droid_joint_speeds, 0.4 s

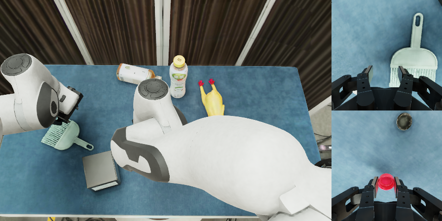R joints 14 20 18 -132 6 148 31, 429 43 61, -12 12 -99, -77 -63 1, 28. L joints 3 17 5 -133 -4 152 79, 528 314 73, 3 -1 -100, -91 41 -3, 47. Camera 210 -29 873, 38 1 -92, 1 -100 0

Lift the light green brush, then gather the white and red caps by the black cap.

[-0.15, -0.03, -0.02, -0.08, 0.02, 0.03, -0.19, 1.00, 0.05, 0.24, -0.01, 0.39, -0.02, -0.15, 0.04, 0.45]
